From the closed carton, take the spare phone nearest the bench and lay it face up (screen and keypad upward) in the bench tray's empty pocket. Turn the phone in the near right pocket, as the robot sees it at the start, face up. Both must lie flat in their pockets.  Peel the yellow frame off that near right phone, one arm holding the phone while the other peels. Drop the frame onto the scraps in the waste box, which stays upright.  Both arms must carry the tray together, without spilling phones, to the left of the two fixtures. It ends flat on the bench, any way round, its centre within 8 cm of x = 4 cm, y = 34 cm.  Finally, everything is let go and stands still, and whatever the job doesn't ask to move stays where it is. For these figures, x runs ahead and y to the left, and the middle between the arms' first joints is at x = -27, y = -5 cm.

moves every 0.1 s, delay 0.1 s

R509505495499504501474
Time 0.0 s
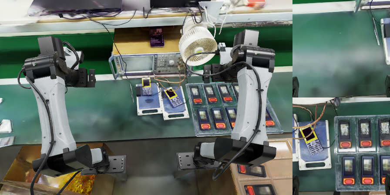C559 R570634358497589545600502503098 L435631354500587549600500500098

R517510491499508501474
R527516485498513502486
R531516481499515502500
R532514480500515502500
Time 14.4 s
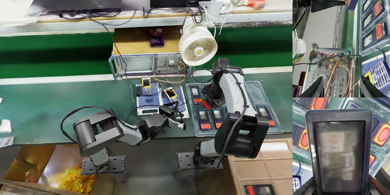C559 R579675350514599507549499413054 L538672346569512571511596473040

L534486488515514499500
L532486488514514499500
L534488489514514499500
L525490490511511498500
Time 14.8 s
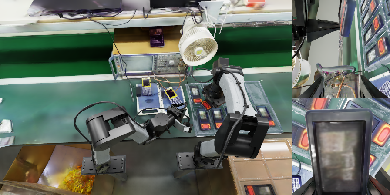C559 R579675350514599507549499413054 L548673344577508563504599483040

L520490491510509498500
L519490491509508498500
L520490492508508498500
L518490492507508498500
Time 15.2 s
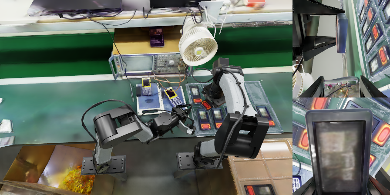C559 R579675350514599507549499413054 L553673343582506558499600490040

L515491493507507498500
L513492493506506497500
L513494494505506498500
L514493494505506498500
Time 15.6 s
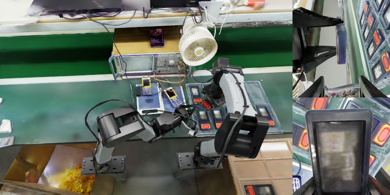C559 R579675350514599507549499413054 L556674342584506554497600495040

L513491494505505497500
L510492495504504497500
L507495495503503497500
L506493495502503497500
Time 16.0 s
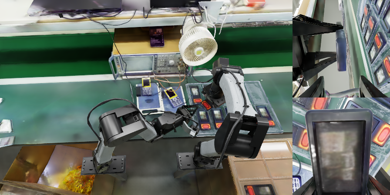C559 R579675350514599507549499413054 L559674342586505552496600498040

L505492496502503496500
L505491496502502496500
L505491496502502496500
L505492497502502496500
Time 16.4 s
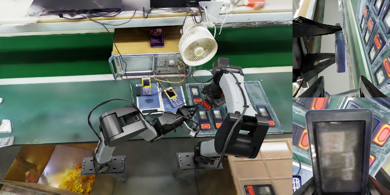C559 R579675350514599507549499413054 L559674341586504551496600498040

L503494498501501497500
L501497499
hold
hold
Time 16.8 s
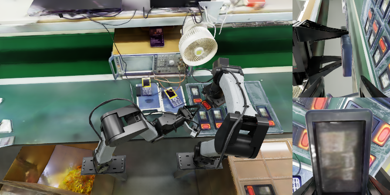C559 R579675350514599507549499413054 L560672341587501550499600500040

hold
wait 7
L506504504
L513506507499501500500
L519507509
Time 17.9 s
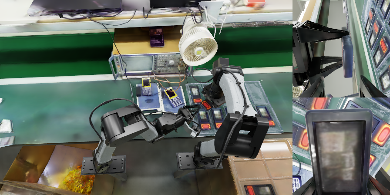C559 R579675350514599507549499413054 L561672341587501550499600500040

L519506509
L516505508
L512505506
L510506506
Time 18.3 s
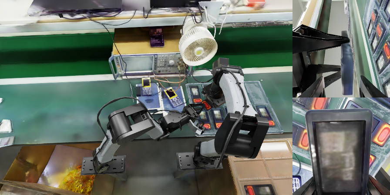C559 R579675350514599507549499413054 L567672344587499549501600501040

L509506505
L509506505
L508506505
L506507504
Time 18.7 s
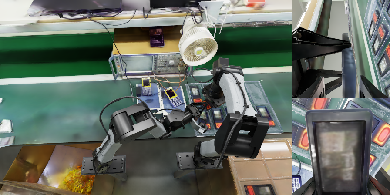C559 R579675350514599507549499413054 L570672345587499549501600501040

L506507504
L505507504
L504506504
L502506503
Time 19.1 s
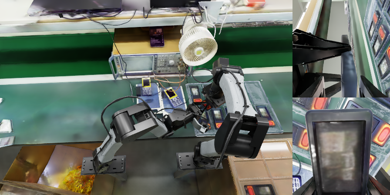C559 R579675350514599507549499413054 L572672346587499549501600501040

L501506503
L501506503
L501506503
L500505503
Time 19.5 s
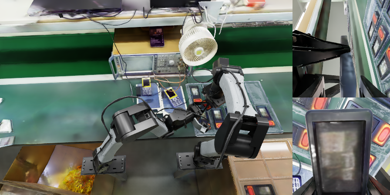C559 R579675350514599507549499413054 L572673346587500548500600500040

L499503503
L499501502
hold
hold
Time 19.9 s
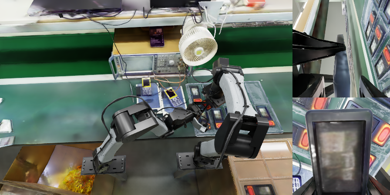C559 R579675350514599507549499413054 L572674346588501548499600499040

L500499500500500499494
L500499500500500499494
L500499500501500499488
L500499500501500500488
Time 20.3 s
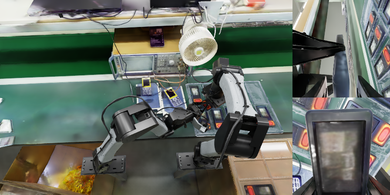C559 R579675350514599507549499413054 L572674346588501548499600499033

L500498500501500499488
L500498500501500499488
L500498500501500499488
L500498500501500499491
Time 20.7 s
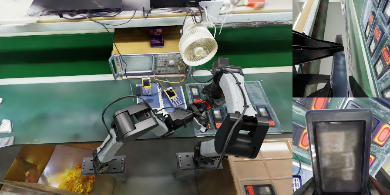C559 R579675350514599507549499413054 L572674346588501548499600499015

L500499500501500500492
L500499500501500500495
L500499500500500500495
L500499500500500500504
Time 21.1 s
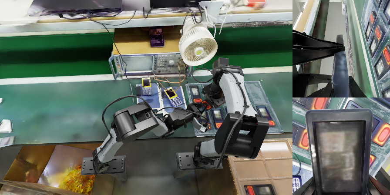C559 R579675350514599507549499413054 L572674346588501548499600499014

hold
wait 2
R500500500500500500514
R500500500500500500513
R500500500500500500508
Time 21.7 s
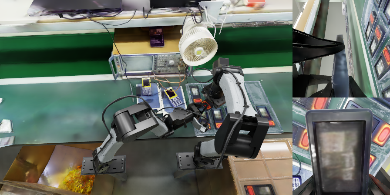C559 R579675350514599507549499413062 L572674346588501548499600499014

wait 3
R500496500501500497500
R499491500502500494500
R500483500504500490500
R503479500505501488500
